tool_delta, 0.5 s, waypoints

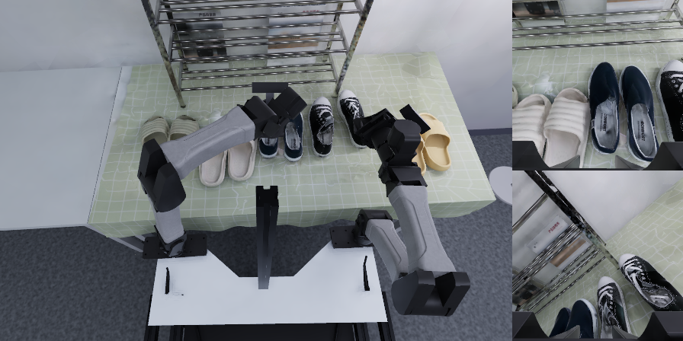R 305 668 494, -1 27 96, 77 62 -17, 38. L 25 682 488, -4 69 73, 100 3 2, 41. Camera 879, -1 89 45, 100 1 0

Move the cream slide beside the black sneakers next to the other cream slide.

R500500500500500500499 L509493493499502499500
